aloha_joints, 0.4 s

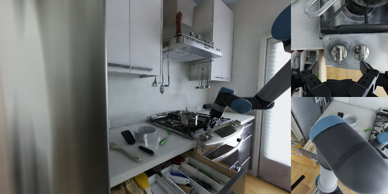R joints -197 -78 128 -158 -79 -28, 543 26 99, 35 9 -93, 23 -97 0, 85. Camera -65 718 379, 94 -34 -7, -34 -94 0
[-3.432, -1.370, 2.229, -2.753, -1.386, -0.497, 1.00]

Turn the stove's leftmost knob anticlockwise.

[-3.430, -1.352, 2.240, -2.785, -1.375, -0.522, 1.00]
